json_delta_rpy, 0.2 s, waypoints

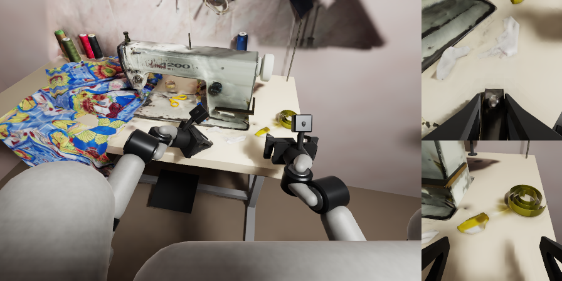R 493 -157 62, 96 0 -27, 0 -100 0, 89. L 519 69 13, 39 -71 -59, -88 -48 0, 24. Base. Camera 62 57 494, 70 0 -72, 0 -100 0

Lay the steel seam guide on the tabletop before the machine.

{"right": {"position": {"x": 0.0, "y": 0.0, "z": -0.3}, "rotation": {"roll": 0.0, "pitch": 0.1, "yaw": 0.0}}, "left": {"position": {"x": 0.7, "y": -0.6, "z": 0.5}, "rotation": {"roll": -0.1, "pitch": -0.4, "yaw": -0.2}, "grip": 0.44}}
